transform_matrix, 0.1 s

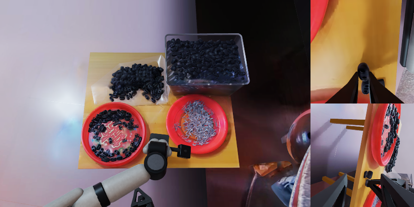R 305 -15 56, 78 33 -53, 49 20 85, 45. L 450 -77 21, -1 0 -100, -100 10 1, 14. Camera 282 -76 980, 36 1 -93, 2 -100 -1
right matrix: -0.389 0.489 0.781 0.305 0.921 0.201 0.333 -0.015 0.006 0.849 -0.529 0.056; gripper: 0.045
left matrix: -0.095 -0.995 -0.014 0.450 -0.995 0.095 0.000 -0.077 0.001 0.014 -1.000 0.021; gripper: 0.014

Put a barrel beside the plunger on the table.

right matrix: -0.389 0.490 0.780 0.304 0.921 0.201 0.333 -0.015 0.007 0.848 -0.530 0.056
left matrix: -0.095 -0.995 -0.014 0.454 -0.995 0.095 0.001 -0.079 0.001 0.014 -1.000 0.024; gripper: 0.029
